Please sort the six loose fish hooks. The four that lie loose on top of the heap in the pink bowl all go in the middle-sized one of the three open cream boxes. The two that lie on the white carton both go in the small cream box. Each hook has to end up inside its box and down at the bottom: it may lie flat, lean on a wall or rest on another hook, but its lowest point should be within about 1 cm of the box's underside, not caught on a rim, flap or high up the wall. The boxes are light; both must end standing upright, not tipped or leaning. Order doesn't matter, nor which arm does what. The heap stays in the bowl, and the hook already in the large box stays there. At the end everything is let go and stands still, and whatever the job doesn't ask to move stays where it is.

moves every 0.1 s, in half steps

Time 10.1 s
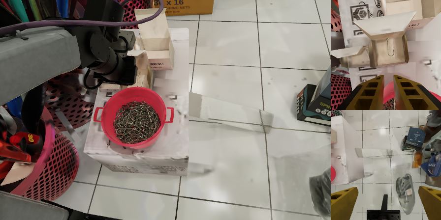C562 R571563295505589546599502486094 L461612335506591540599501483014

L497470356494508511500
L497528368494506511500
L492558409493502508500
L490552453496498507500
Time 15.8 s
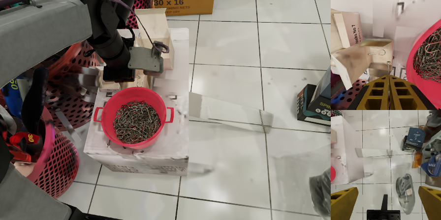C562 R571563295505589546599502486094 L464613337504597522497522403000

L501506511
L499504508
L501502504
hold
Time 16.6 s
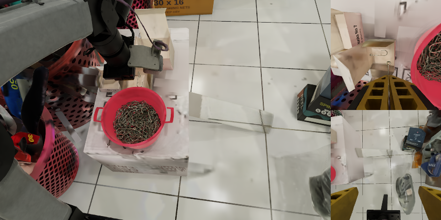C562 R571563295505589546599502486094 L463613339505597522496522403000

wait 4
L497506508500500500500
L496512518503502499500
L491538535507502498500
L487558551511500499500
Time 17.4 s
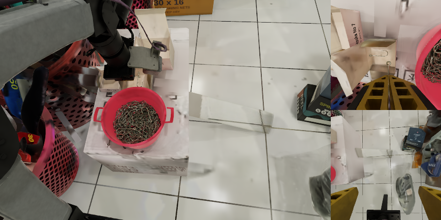C562 R571563295505589546599502486094 L463616341506597522497522402000

L489568545511500499500
L494576530506500500500
L498564512504502499500
L500552506502502501500
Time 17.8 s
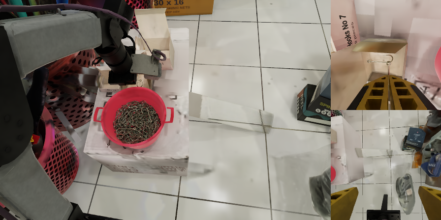C562 R571563295505589546599502486094 L461626344506597522497522403000

L499532502502502501514
L498518499500500500508
L497510497500500500506
L497508497
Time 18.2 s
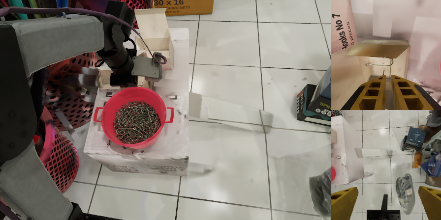C562 R571563295505589546599502486094 L461629345506597522497523403008

L497508497
L497508497
L497508497
L499508496
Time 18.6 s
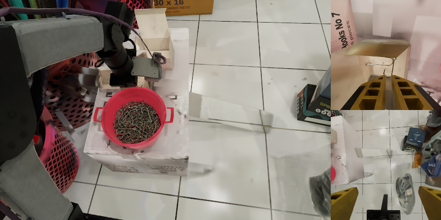C562 R571563295505589546599502486094 L461629345506597523497523403008

L499506496
L501504498
hold
hold
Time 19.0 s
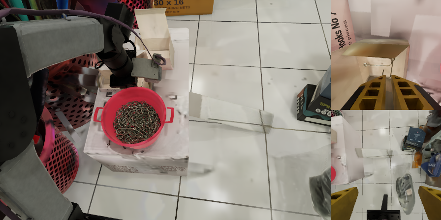C562 R571563295505589546599502486094 L461630345506597522497523403008

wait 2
L497486491497500501500
L494474485495500503500
L492450479493500502500
L490424478
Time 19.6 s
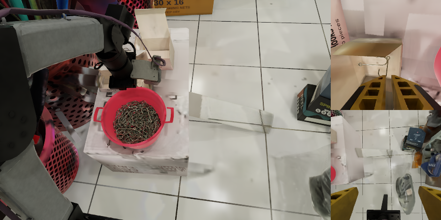C562 R571563295505589546599502486094 L460630342505598518496518402008

L490400472496500501507
L490386461494500500507
L493384426485500501500
L494390391475500504500
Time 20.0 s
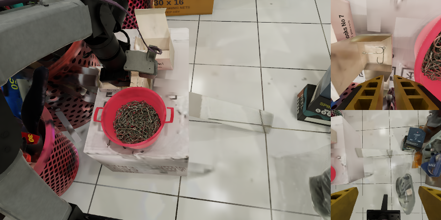C562 R571563295505589546599502486094 L459617337504599514496515401014

L504424356469502504500
L512450336469500504500
L521496349478500503500
L520530370484498503500
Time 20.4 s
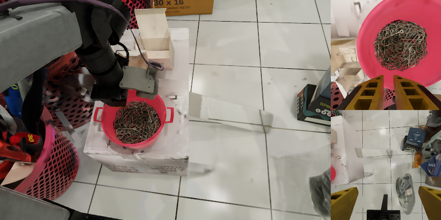C562 R571563295505589546599502486094 L461612315502600502492502400014

L511538415491496503500
L505530453496496501500
L504508489
L504494499505496497500
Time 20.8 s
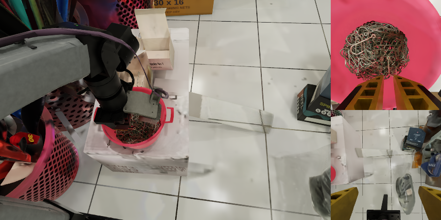C562 R571563295505589546599502486094 L461619306500600496492496400014

L506486502507498498500
L504486499
L503486497
L503486497
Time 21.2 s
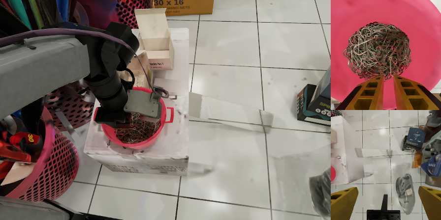C562 R571563295505589546599502486094 L462619307501600497492497400014

L501488496
L501492496
L499496496
L497498495
